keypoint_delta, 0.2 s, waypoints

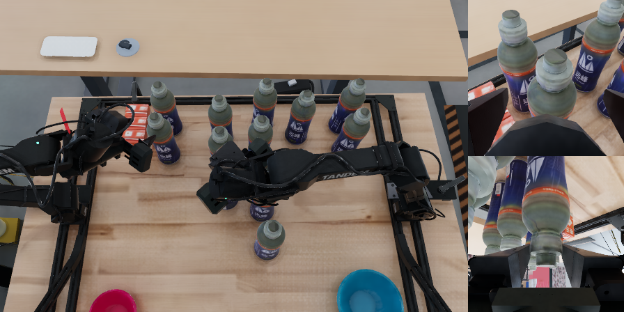R -37 777 329, -49 71 51, -72 1 -70, 39. L -240 784 436, 51 52 69, 81 0 -59, 76. Camera 1018, -1 91 42, 100 1 0

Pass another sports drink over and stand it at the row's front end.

R499495495463500464521500516 L501501501502502496495501502
